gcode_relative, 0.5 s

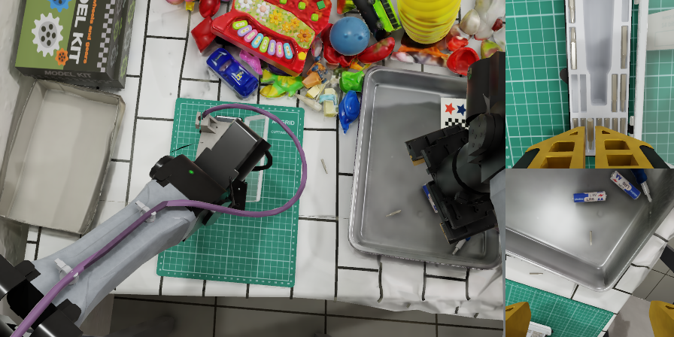R 286 -237 179, -1 0 -100, -90 -44 1, 78. L 296 61 41, 28 2 -96, -1 -100 -2, 2. Camera 143 -13 849, 21 2 -98, 10 -99 0

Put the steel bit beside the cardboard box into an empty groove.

T2 G91 G1 X-4.7 Y0.9 Z-2.7 A0.7 B1.2 C0.0 S0.0
